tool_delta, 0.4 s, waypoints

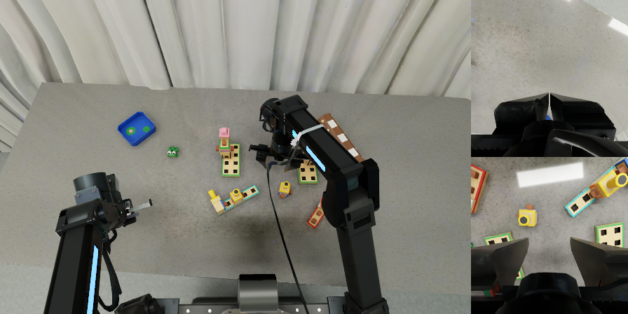R 105 792 341, -5 98 -17, -98 -1 20, 53. L -306 732 186, -12 95 28, -95 -2 -32, 2. Camera 936, -2 90 43, 100 2 0

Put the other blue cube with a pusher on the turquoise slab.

R482484499520496450501 L500500500500500500501
